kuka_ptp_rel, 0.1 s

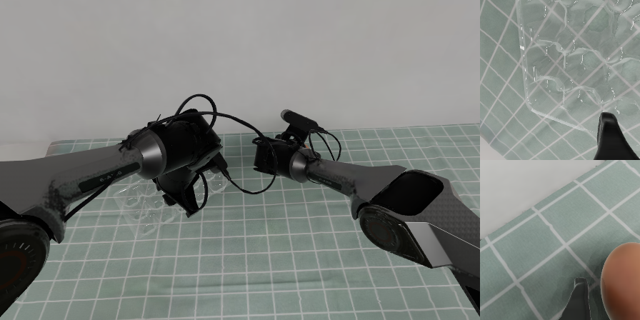R joints 41 147 -116 -57 59 106, 527 -87 27, 62 -40 -67, -59 -81 -6, 65. L joints -29 107 -74 33 66 6, 357 207 106, 24 41 -88, -73 -53 -44, 24. Camera 7 46 581, 67 3 -74, 0 -100 -4

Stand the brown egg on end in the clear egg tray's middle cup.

R: PTP_REL {A1 -0.02, A2 0.08, A3 -0.13, A4 0.04, A5 -0.04, A6 -0.08}
R: GRIP(63.6)
L: GRIP(23.8)
